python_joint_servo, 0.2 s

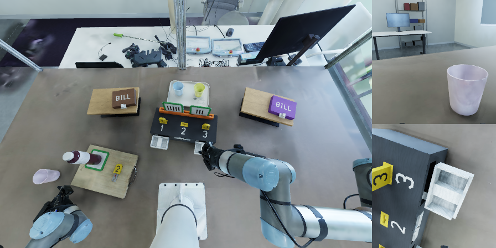R joints 10 -78 129 -70 81 163, 273 -106 199, 31 40 -86, -93 -9 -37, 0. L joints 23 -77 -115 -47 -78 -193, 78 682 58, 40 87 -30, 91 -42 0, 87. Camera 192 -36 802, 35 0 -94, -1 -100 -1
right.servo_j([0.178, -1.370, 2.246, -1.229, 1.419, 2.838])
right.gripper.move(0.000)
left.servo_j([0.395, -1.345, -2.006, -0.821, -1.361, -3.375])
left.gripper.move(0.087)

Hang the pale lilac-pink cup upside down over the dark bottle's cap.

left.servo_j([0.402, -1.337, -2.005, -0.823, -1.348, -3.376])
left.gripper.move(0.088)
